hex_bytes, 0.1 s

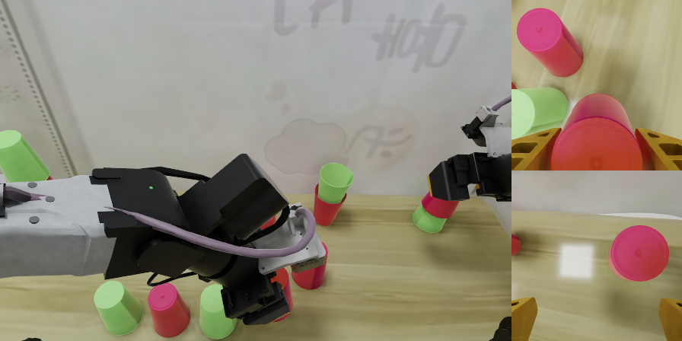R 350 389 355, -16 86 49, 99 12 11, 82. L 33 427 203, 51 85 14, 26 0 -97, 47. Camera 544, 2 71 71, 100 -2 0

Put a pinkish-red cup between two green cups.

84281C82C7C47E981E1E37E87FD82E7FC80280B9BF
